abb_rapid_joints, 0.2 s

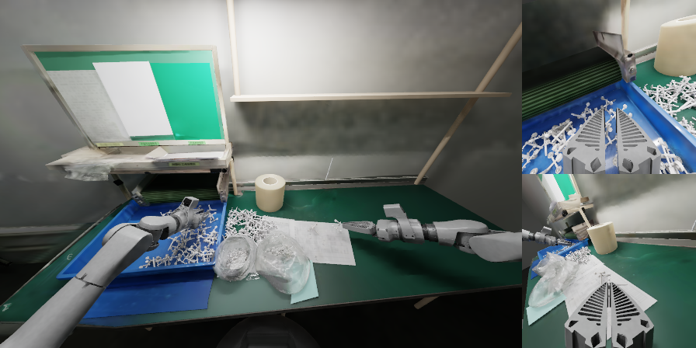R joints 48 -78 -161 -73 96 29 56, 489 -360 93, 49 73 -48, 70 -66 -28, 4. L joints 63 42 -4 -121 -29 50 -2, 595 322 76, 79 -10 -60, -28 -93 -21, 26. Base. Camera 53 25 653, 85 0 -53, -1 -100 -1
T_ROB_R: MoveAbsJ [48.0,-77.8,-160.5,-72.9,95.7,29.2,56.2], vmax, fine, tool0;
T_ROB_R: g_MoveTo 4.1;
T_ROB_L: MoveAbsJ [63.1,42.2,-3.9,-120.8,-28.9,50.3,-2.5], vmax, fine, tool0;
T_ROB_L: g_MoveTo 25.6;
Set_base [0.0,0.0,0.0];

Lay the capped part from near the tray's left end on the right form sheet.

T_ROB_R: MoveAbsJ [45.8,-77.0,-159.9,-72.7,98.7,27.5,56.4], vmax, fine, tool0;
T_ROB_R: g_MoveTo 0.0;
T_ROB_L: MoveAbsJ [58.1,35.2,-2.7,-121.2,-31.0,59.2,5.2], vmax, fine, tool0;
T_ROB_L: g_MoveTo 26.9;
